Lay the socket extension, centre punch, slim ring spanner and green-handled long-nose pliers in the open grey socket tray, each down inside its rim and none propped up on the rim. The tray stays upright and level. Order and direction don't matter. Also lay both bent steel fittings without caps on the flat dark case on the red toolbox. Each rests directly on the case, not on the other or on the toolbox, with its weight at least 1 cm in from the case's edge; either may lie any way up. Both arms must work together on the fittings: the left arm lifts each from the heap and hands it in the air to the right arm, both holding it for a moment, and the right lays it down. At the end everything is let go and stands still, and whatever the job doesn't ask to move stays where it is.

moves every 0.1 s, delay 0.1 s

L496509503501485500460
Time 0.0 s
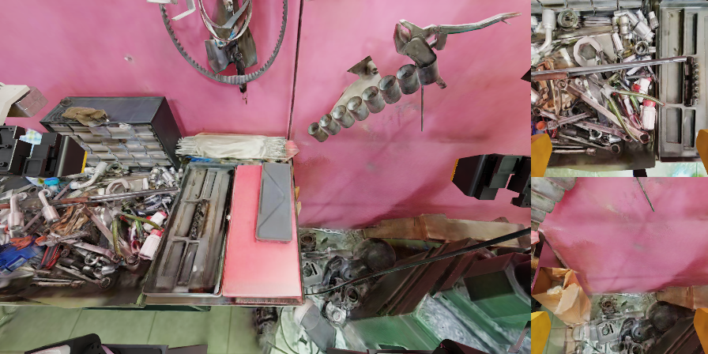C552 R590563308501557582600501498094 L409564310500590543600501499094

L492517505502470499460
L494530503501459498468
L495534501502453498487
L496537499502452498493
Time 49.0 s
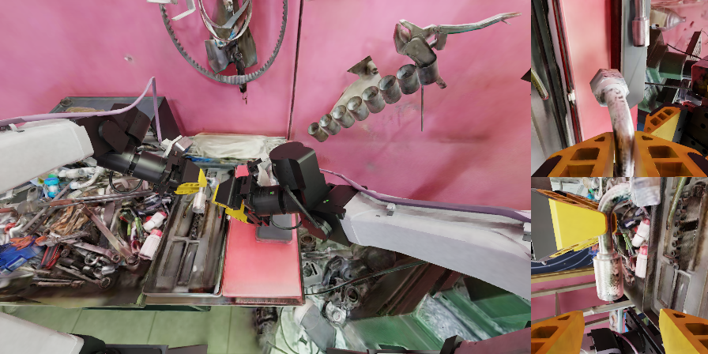C552 R475595309408537514538592503049 L463598323579561504561421501012

R496491500502499502500 L501493500
R496492500 L501493500
R496492500 L501493500
R497493500 L501493500
R497495499 L501493500
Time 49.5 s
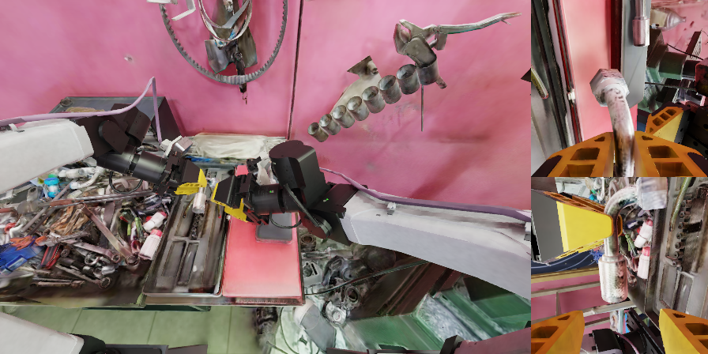C552 R474594309408537515538593504049 L463598322579561504561421501012

R497495499 L501493500
R497495499 L501495500
R497495499 L501497501
R497495499 L501498501
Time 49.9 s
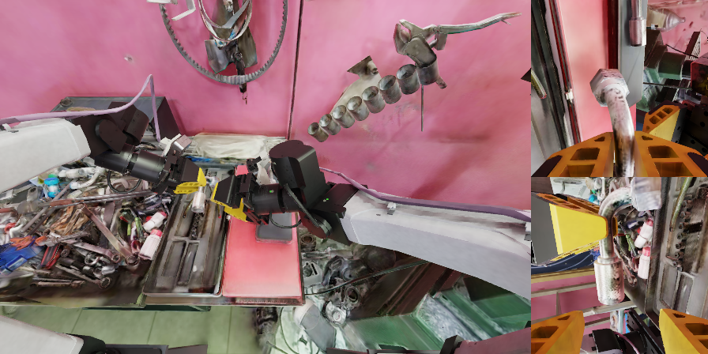C552 R474594309408537515538593504049 L463597322579561505561421499012

R497495499
R498496499
R498497499
R499498499
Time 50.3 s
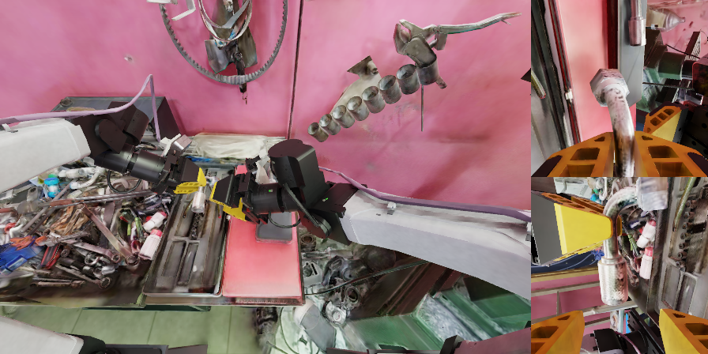C552 R474593309408536514537593505049 L463597322579561505561421499012

hold
hold
hold
hold
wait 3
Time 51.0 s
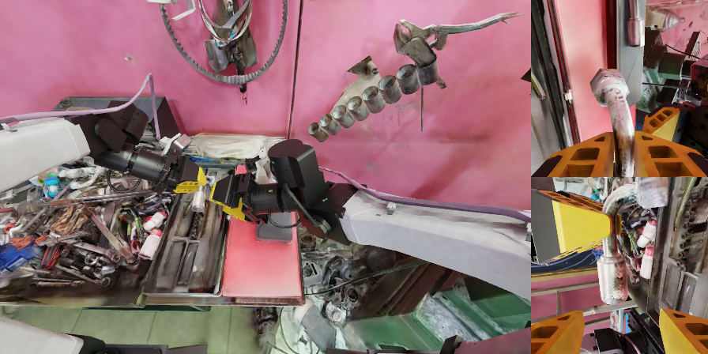C552 R474593309408536514537593505049 L463596322579561505561421499012

hold
R490497500501498505500
R479494500501495510500
R475499502500495509500
R477504502499497507500
R483506505499500503500
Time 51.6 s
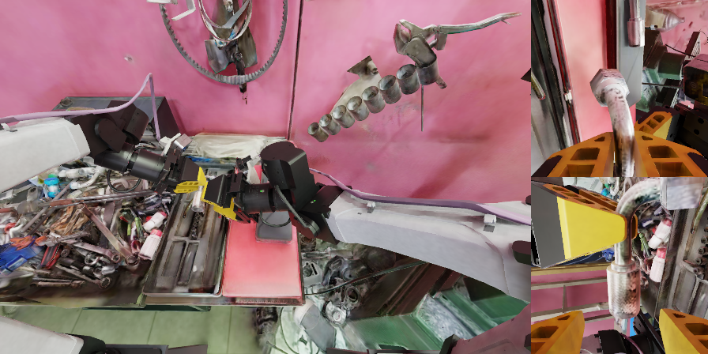C552 R467594309405529511530595508049 L463596322579561505561421499012

R486505507499503501500
R486505507499503500500
R486506506498503499500
R491507504498502499500
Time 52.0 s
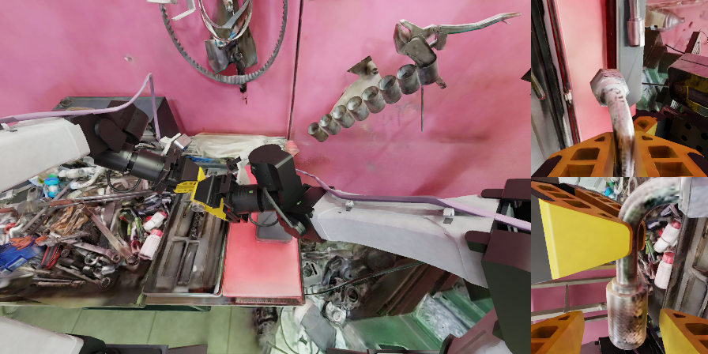C552 R462595310405528511529595509049 L463596322579561505561421499012

R496507503498503499500
R501506503498503499500
R501505503498503499500
R502506503497502499500
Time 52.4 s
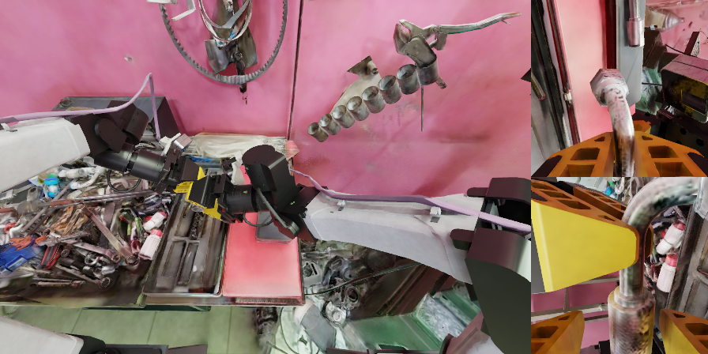C552 R460595310405528511529595509049 L463596322579561505561421499012

R502506502497502499500
R502506502497502499500
R502506502498502499500
R502506502498502499500
R502506502498502499500
R502507502498502499500
R502506502498502499500
R502506502498502499500
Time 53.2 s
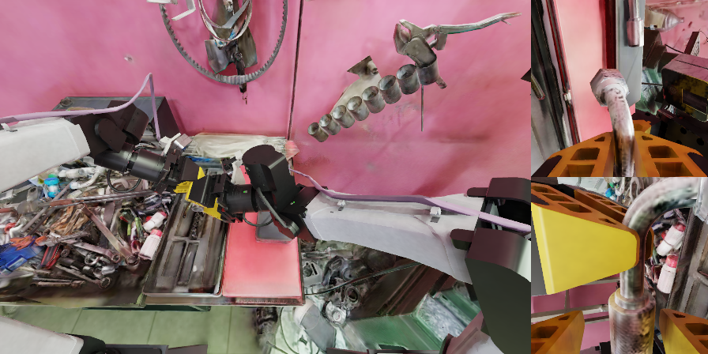C552 R460595310405527511528595509049 L463596322579561505561421499012

R502507502497502498500
R502507501498501498460
R502507501498501498460
R501505501498501499470
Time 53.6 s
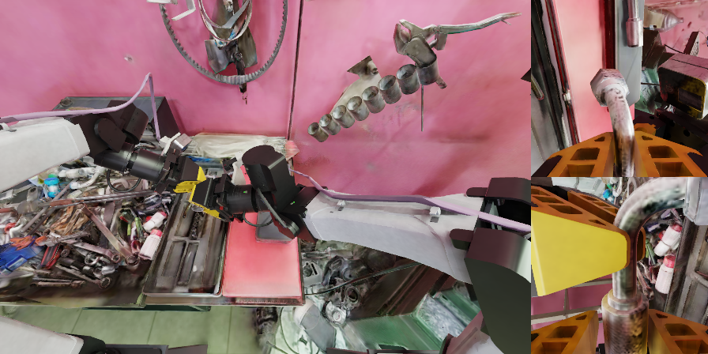C552 R461596311405529512530595508027 L463596323579561505561421499012

R501502501499501500476 L500502500
R501502501499501500475 L500502500
R501502501499501500475 L500502500
R501502501 L500502500
R501502501
R501502501
R501502501
R501502500
R501502500
R501502500
R501502500
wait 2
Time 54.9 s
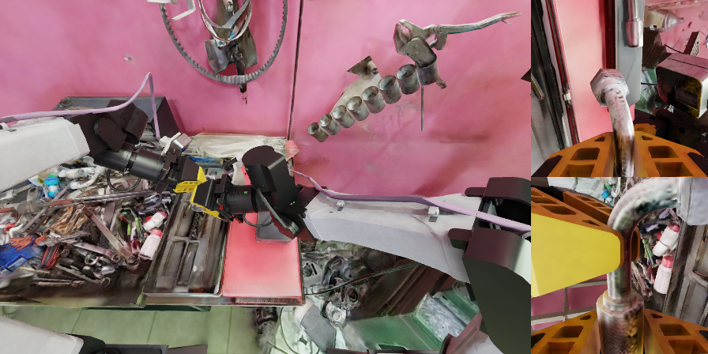C552 R461596311405529512530595508025 L463596323579561505561421499012

hold
hold
L500501500499500500515
L500501500500500500515
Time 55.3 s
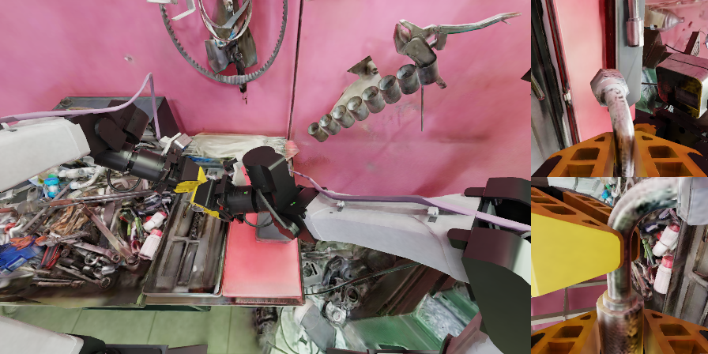C552 R461596311405529512530595507025 L463596323579561505561421499013

L500501500500500500512
R500498500 L499502499
R499496500 L498502499
R499496500 L498503499
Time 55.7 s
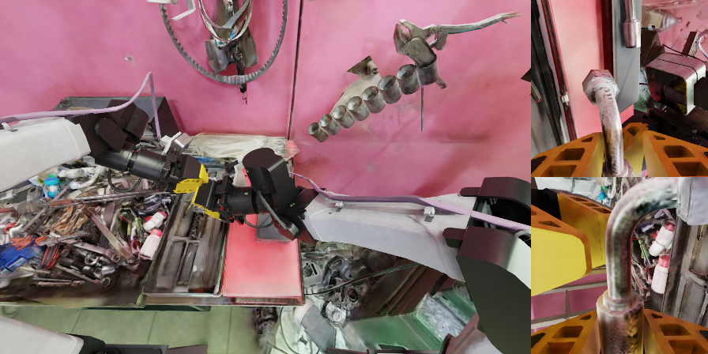C552 R461598311405530513530595505025 L464596323580560506560420498025

R499496500 L488490496499501500500
R499496500 L477478493500503498500
R518503499502499487490 L473477495499501500500
R537510498502500474490 L471482497498499502500
R553511495502500464490 L482496493495499503500
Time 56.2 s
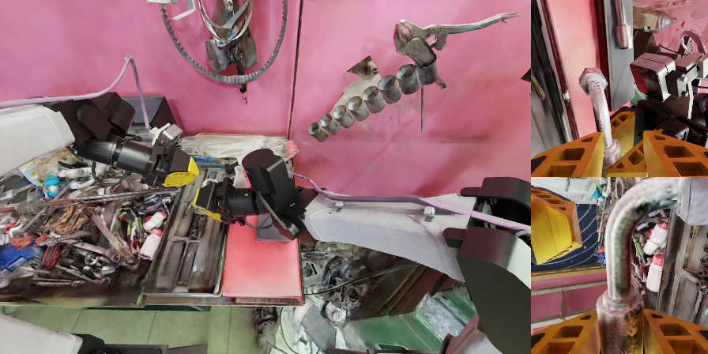C552 R464603309409540511541591503025 L458589324581558508559419494025

R561500495503500461490 L489503491494500503500
R562493495504500461490 L493505492494500503500
R563498492503501460490 L494505495495499503500
R558507488501500459490 L494504496496499503500
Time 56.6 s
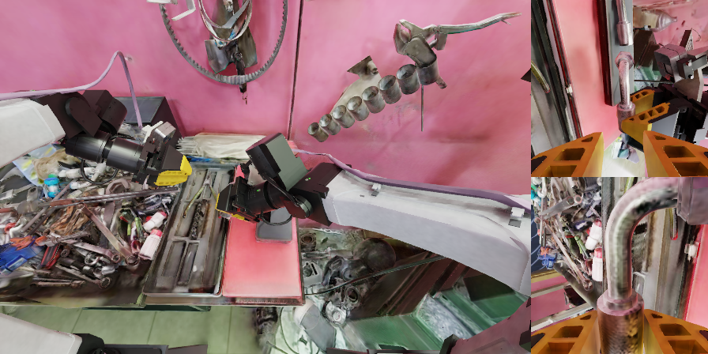C552 R479603310429569514570571504025 L457588323581559506559419495025

R553512487499500458490 L494504497497499503500
R554514490499501463490 L494504497497499503500
R555520494499502468490 L494504497497499503500
R554528491497501470490 L494504497496499503500
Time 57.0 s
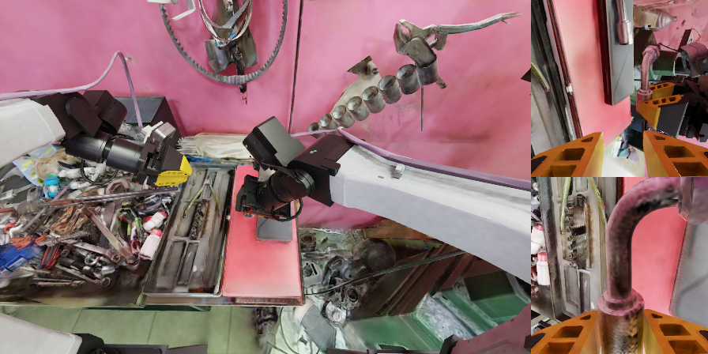C552 R492604310455588517589545503025 L457588323581559506559419495025

R549527492497501470490 L494504497496499503500
R534524492498500476490 L494504498497499503500
R522520493498500482490 L494503499498498503500
R509518495498499492490 L494503500498498503500
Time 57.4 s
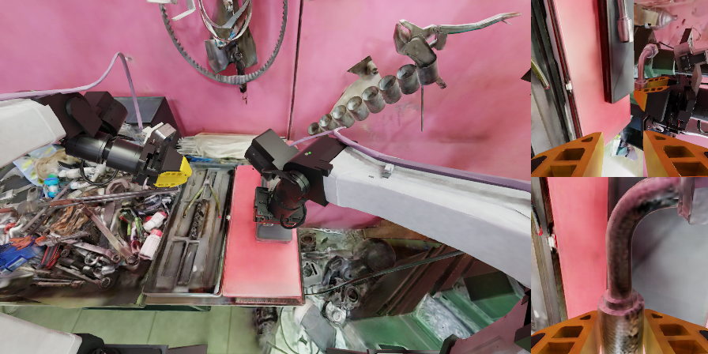C552 R501612308475596515597525501025 L457589322581559505559419496025

R499519495497497500490 L494503500498499503500
R498519495498498501490 L494503500498498503500
R498518496498500500490 L494503500498498503500
R500511497 L494503500498498503500
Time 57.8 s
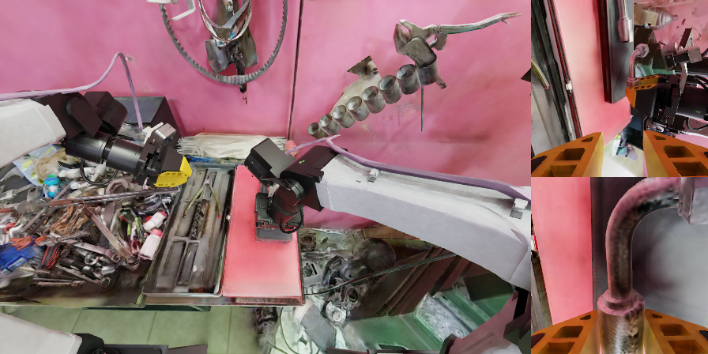C552 R501617308475596515597525501025 L457589322581559505559419496025

R500505498 L494503500498498503500
R502503496 L494503500498498503500
R503503494 L495503499498499503500
R504504494498500498490 L496502499498499502500
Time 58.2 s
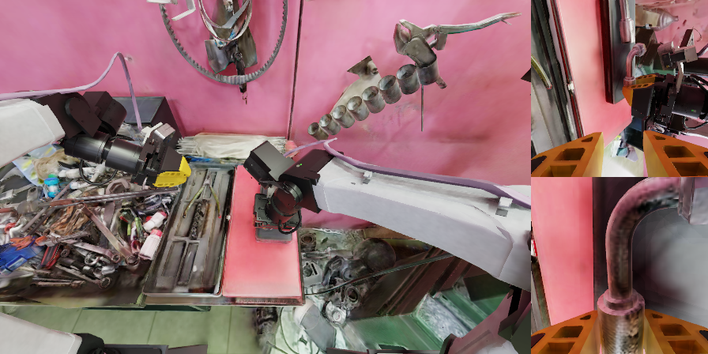C552 R500618309474595516596526502025 L456589322580560505560420497025

R504504493498500498490 L498501499
R504504493497500498490
R505503493497500498490
R504503493497500498490
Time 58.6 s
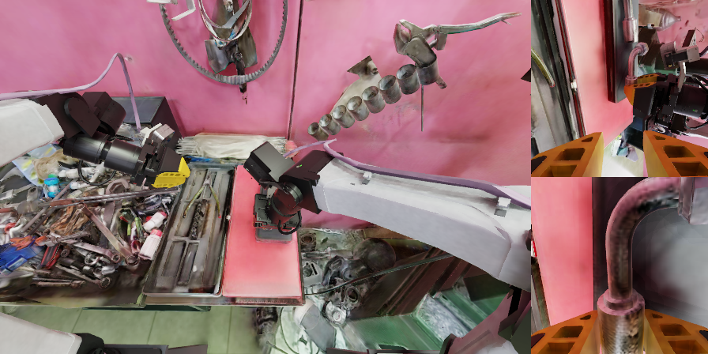C552 R500618309474595516596527502025 L455589322580560505560420498025

R504503493497500498490
R504502494498500497490
R504503494498500497490
R504502494498500497490
R505502494498500497490
R505503494498500497490
R505502494498500498515
R505502494498500498515
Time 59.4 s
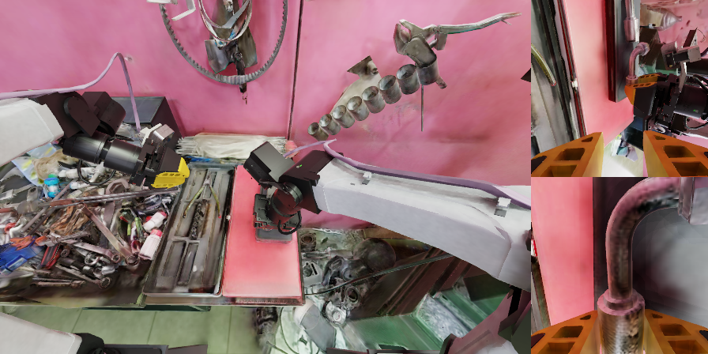C552 R500618309474595516596527502025 L455589322579561505561421498025

R505502494498500497514
R506503492497500497500
R507503492497500496500
R507503492497500496500
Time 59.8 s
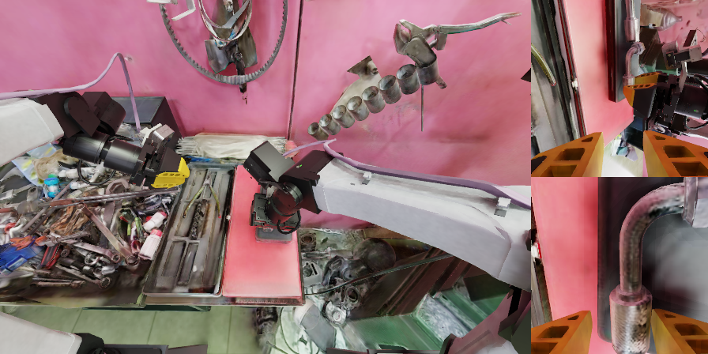C552 R499618310473595517596527502039 L455589322579561505561421498025

R514492487495500495500 L487507496495490507500
R520480482494500493500 L474513491490480514500
R527466480497501494500 L459518481485470520500
R531452480501502496500 L451517472485465524500
R539446477507503497500 L447515468485463525500
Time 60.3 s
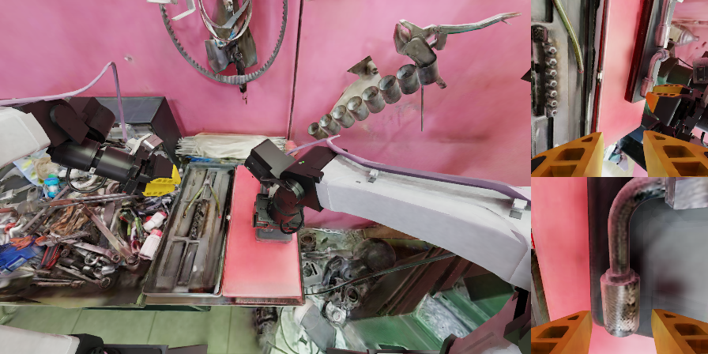C552 R502612307475596515597525501039 L445594317567573513569432524025

R546449474509504496500 L446517467484462525500
R546463472507504496500 L446520466483462525500
R541475472504503495500 L446521465483462525500
R529490478501502494500 L446521463483462526500
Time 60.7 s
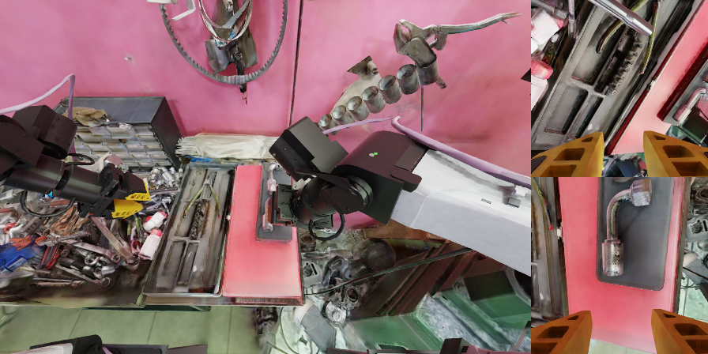C552 R512595302471591529595530503039 L429598308541589521567455559025

R520500484498502494500 L446519462483461526500
R515506488497501494500 L445519462483461526500
R513507489496501494500 L445519461483461526500
R513506490496501494500 L447518462484461526500
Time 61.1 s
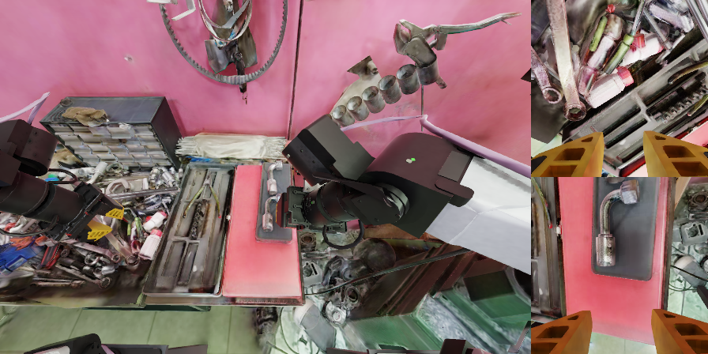C552 R514593300472591530596529503039 L414602298512598515547480586025

R512505490497501495500 L450516462484462526500
R512504490497501495500 L455514467487469523500
R512504491497502495500 L459513472488474521500
R512504491497501495500 L455517471491484516500
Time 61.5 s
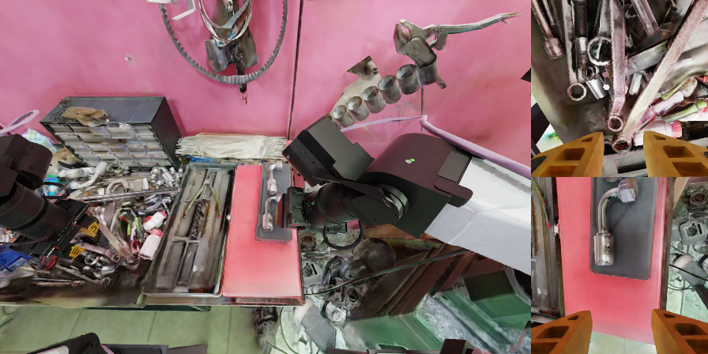C552 R514593300472591530596529503039 L401606290489599502518500598025

R512504491497501495500 L450521469493491512500
R511504490497501495500 L452525470496493509500
R511504490497501495500 L459525477498497509500
R512504491497501495500 L475528483498500506500
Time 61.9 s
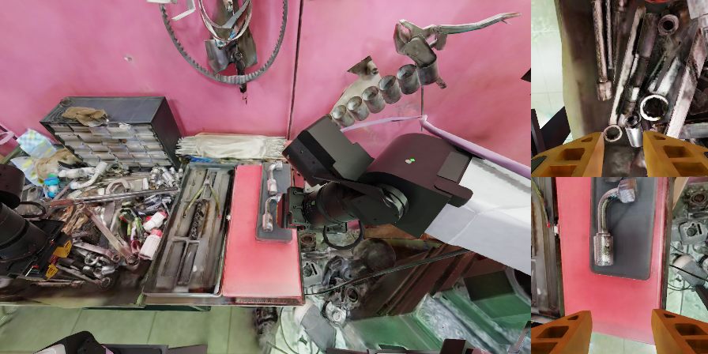C552 R514593300472591530596528503039 L387614280483598494502506600025

R511504490497501495500 L486532485497501503500
R511504490497501495500 L493524490497502502500
R512504491497501495500 L495514494497502502500
R512504490497501495500 L496505498499503503500
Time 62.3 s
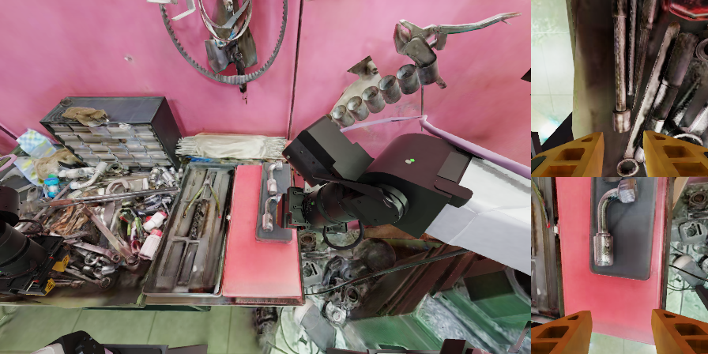C552 R514593300472591530596528503039 L385620277483598492501508600025

R511504490497501495500 L497503497499502503500
R512504490497501495500 L498503496498502503500
R511504490497501495500 L498503495498502503500
R511504491497501495500 L499503494498502502500
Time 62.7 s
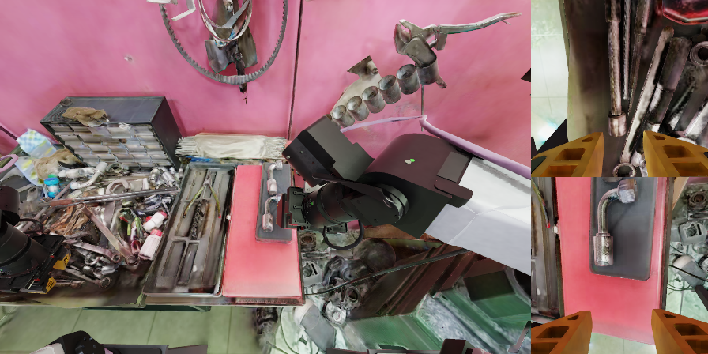C552 R514593300472591530596528503039 L384621278482598493501507600025

R511504491496501495500 L499503494497502502500
R511504490497501496500 L499503494497502502500
R511504490497501496500 L499503494497501502500
R511504491497501496500 L499503493497501502500
R511504491497501496500 L499503494497501502500
R511503491497501496500 L499503494497501502500
R511503491497501496500 L499503494497501502500
R511503491497501496500 L499503494497501502500
R511503491497501496500 L499503494498501502500
R511503491497501496500 L499503494498501502500
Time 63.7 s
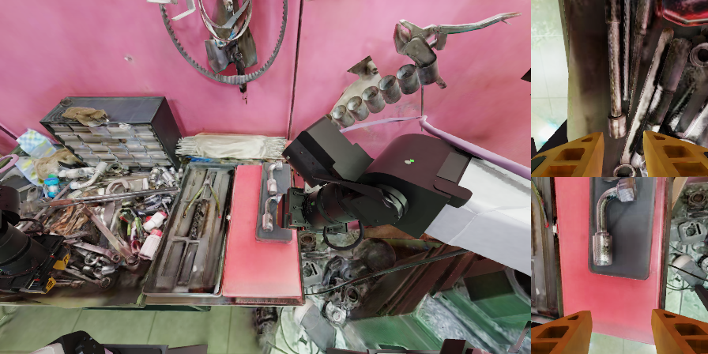C552 R514594300472591530596528503039 L384621278482598493501508600025

R510503492497501496500 L500502495
R508502494498501497500 L500501497
R505501496 L500501497
R503500498 L500501497
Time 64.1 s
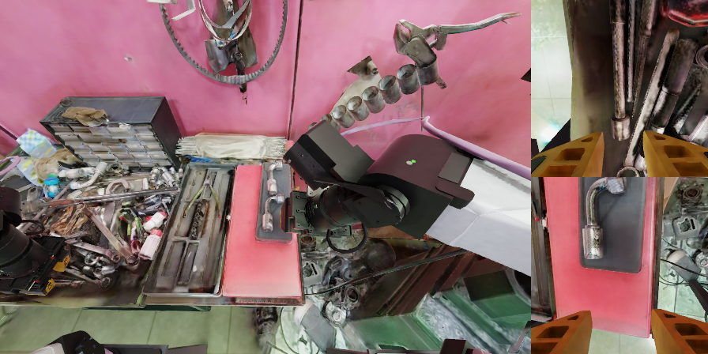C552 R516595298475593527597525502039 L384621277481598492501509600025

R502499498 L500501497
R502499498 L500501497
R502499499 L500501497
R502499499 L497509498501502502491
R502499499 L494517499502502503491
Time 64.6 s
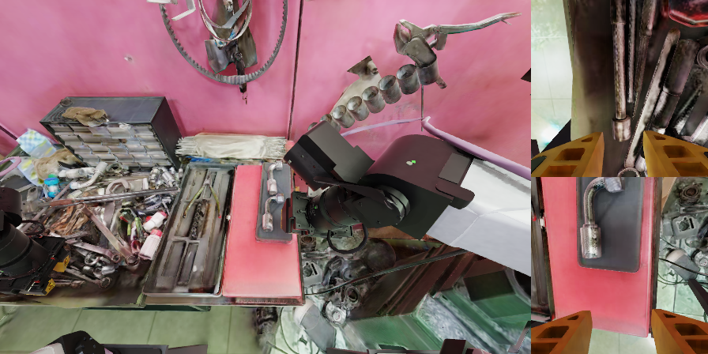C552 R516595298476593527597525502039 L384622277481598491502509600023

R502499499 L494520500502501503495
R502499499 L494518502502501503500
R502499499 L494515504
R502499499 L495515503
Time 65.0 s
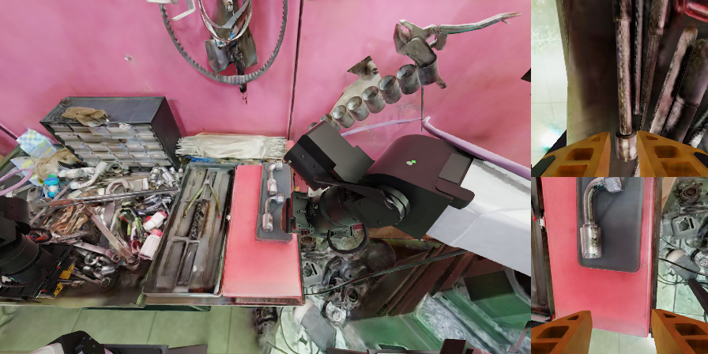C552 R516595298476593527597525502039 L383628276479598492503509600017

R501499499 L497515502500499500500
L499515501499499499500
L499511501
L499506500
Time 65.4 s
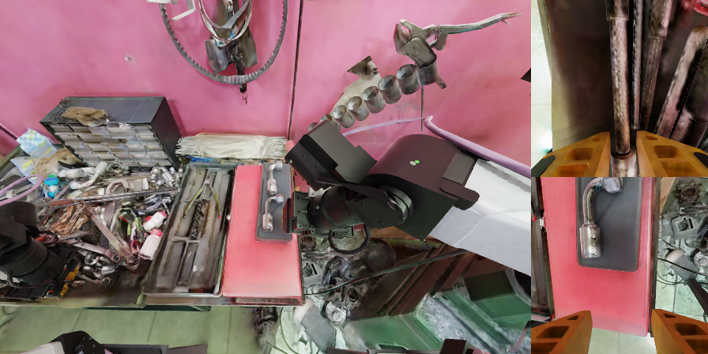C552 R517594298476593528597525502039 L383633276480598491503510599017

L499502500
hold
hold
hold
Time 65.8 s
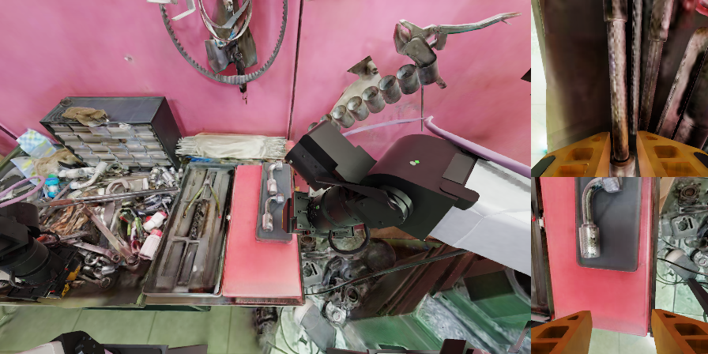C552 R517594298476593528597525501039 L383633276480598491502509600017

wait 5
L501501501500500500483
L500501501500500500483
L501501500500500500492
L501501500500500500492
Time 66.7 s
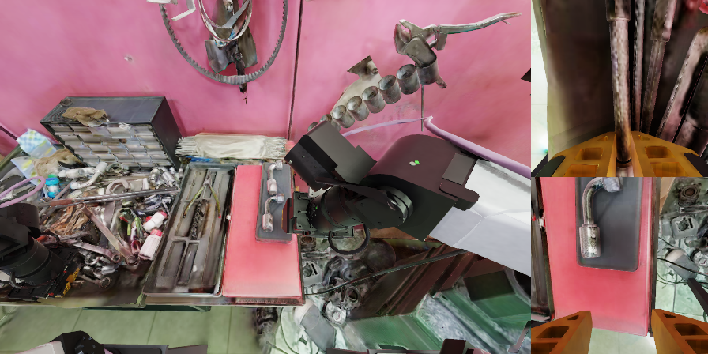C552 R517594298476593528597525501039 L383633276480598491502509600009

L501501500500500500492
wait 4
L504485495498499498492
L508470489496499497492
L513457489496499497492
L516450492
L526447498499505500492
L537447499499510500492
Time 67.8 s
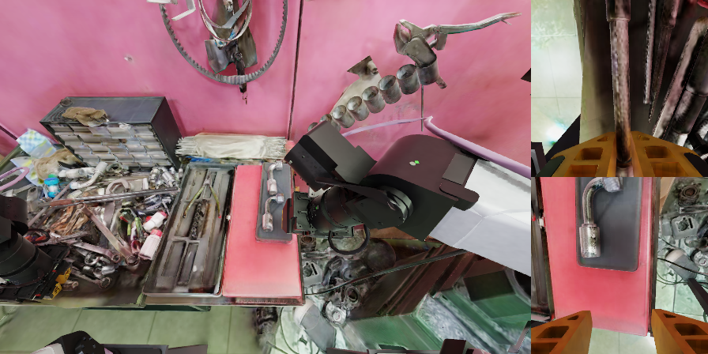C552 R517594298476593528597525501039 L387622274481598490504511599009

L544456503500517501492
L545464504501520501492
L549479503500529501492
L550488502499536501492
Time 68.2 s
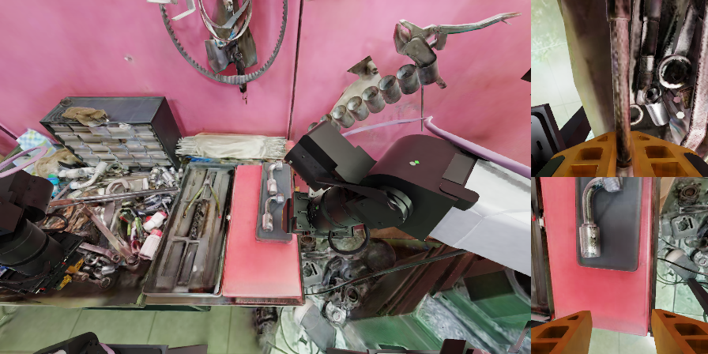C552 R517594298476593528597525501039 L402612278479598496530510595009

L556491506501539501492
L559493508501538501492
L564492513502541500492
L566491518504542500492
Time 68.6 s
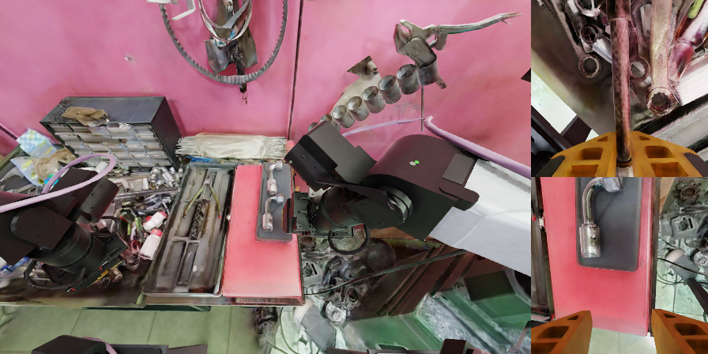C552 R517594298476593528597525501039 L423612280479598507571510570009

L569490520505544499492
L572488522506545497492
L565491519505543495492
L559493517505541494492
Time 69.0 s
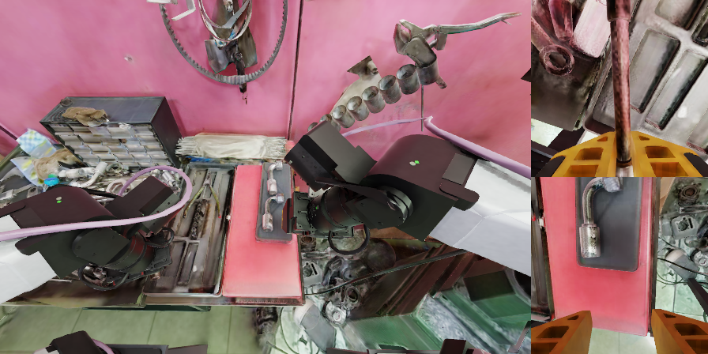C552 R517594298476593528597525501039 L444612284485598516595510529009

L550506513504528494492
L545517510503517495492
L536523507502513496492
L525526505501513497492
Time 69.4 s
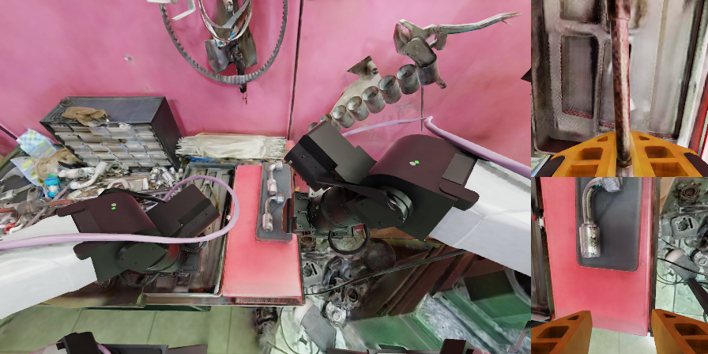C552 R517594298476593528597525501039 L457618286491598519600508505009

L515520503501509498492
L512515504501506497492
L511511504502504497492
L510511504501503497492
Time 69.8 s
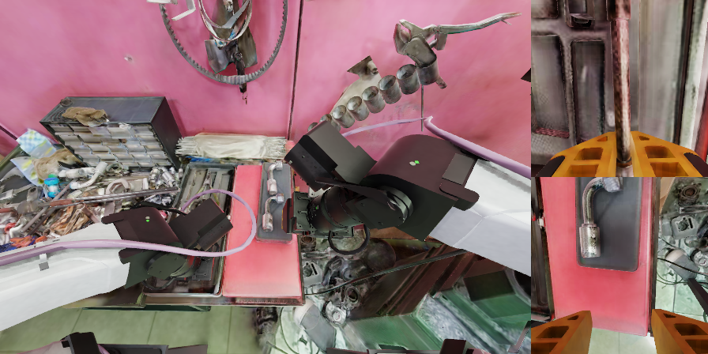C552 R517594298476593528597525501039 L458625286491598519600509500009

L504511504501502499492
L499511505501501501492
L499506504
L502501505
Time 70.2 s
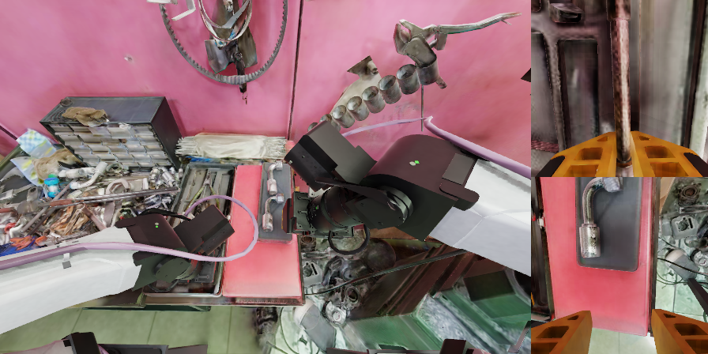C552 R517594298476593528597525501039 L458630286491598519600510500009

L502499504
L502498504
L501498503
L501498502
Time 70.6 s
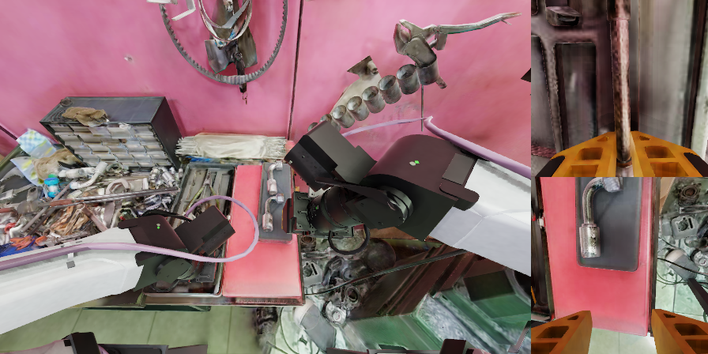C552 R517594298476593528597525501039 L458630286491598519600509500009

L501498502
L501498502
L501498502
L501498502
L501498502
L501498502
L501498502
L501498502501500500526
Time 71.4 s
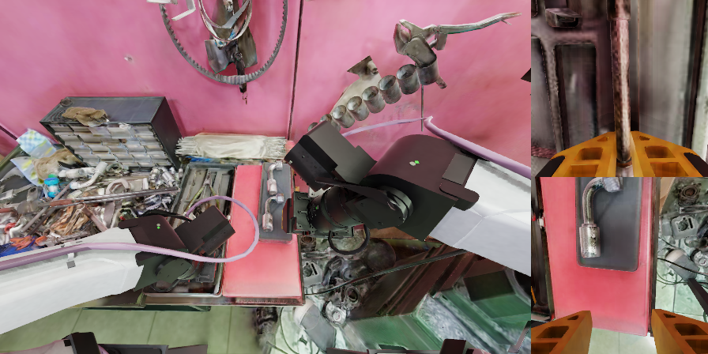C552 R517594298476593528597525501039 L458630286491598519600510499009

L501498502501500500526
L502498502501500499519
L502498502
L502498501
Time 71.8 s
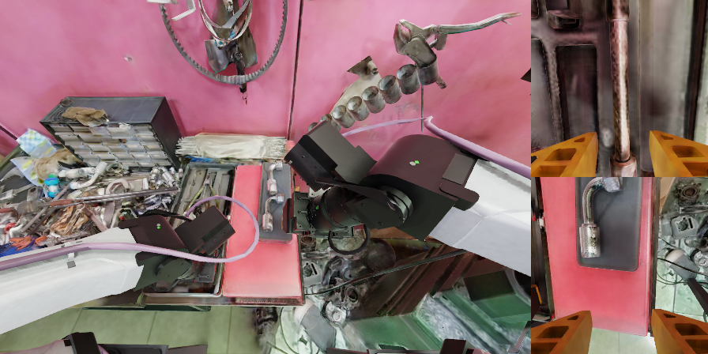C552 R517594298476593528597525501039 L458630286491598520599510498033

L502498501
L496483496498500502500
L490469490495500505500
L486452490496500504500
L483442491498500501500
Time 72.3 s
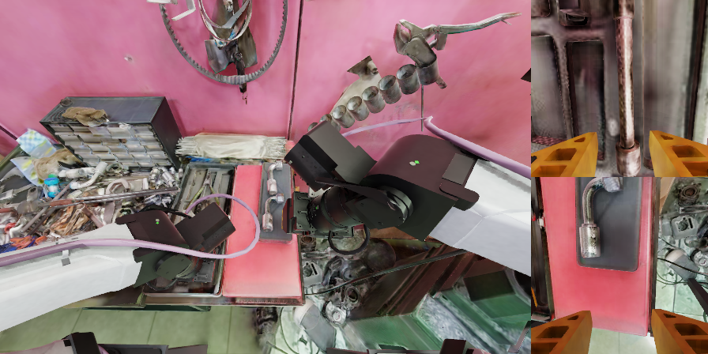C552 R517594298476593528597525501039 L457624286488598517599512498033

L463452489499491498500
L446466486498482497500
L431482481496478497500
L428492477494480497500
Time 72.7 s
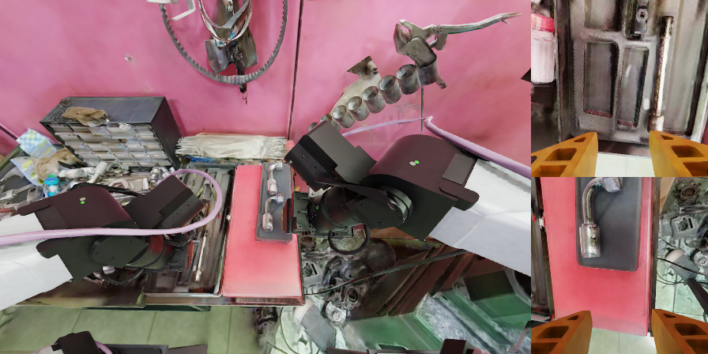C552 R517594298476593528597525501039 L443610286490597520599507515033

L430498477494482496500
L435499481496484495500
L440504486499492496500
L443509491501500498500
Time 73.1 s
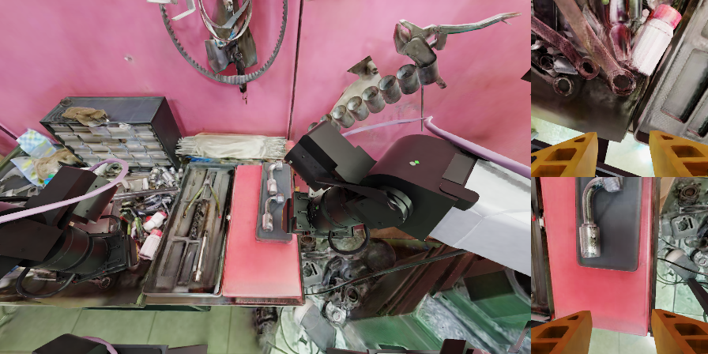C552 R517594298476593528597525501039 L417608281487598515590506542033

L454517494502503499500
L463521499505503499500
L482528499504502498500
L496532497502501497500
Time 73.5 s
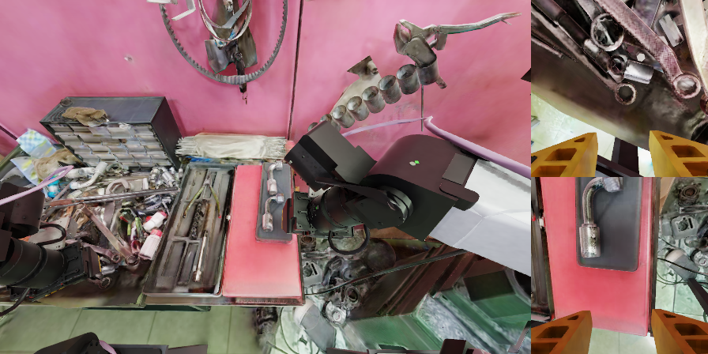C552 R517594298476593528597525501039 L402615276486598510587508549033

L503522501503502497500
L504510505504501498500
L502501509505501498500
L502500507504500498500
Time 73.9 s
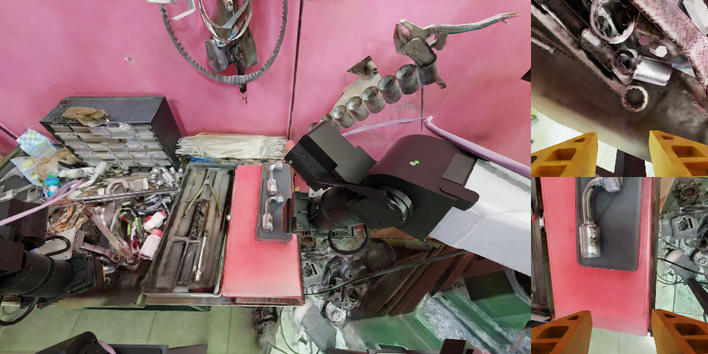C552 R517594298476593528597525501039 L402621275487599510588507547033

L503500505504500498500
L503500504503500498500
L504500504503500498500
L504500504503500498500
L504500504503500498500
L503500504503500498500
L503500504503500498500
L503500503503500498500
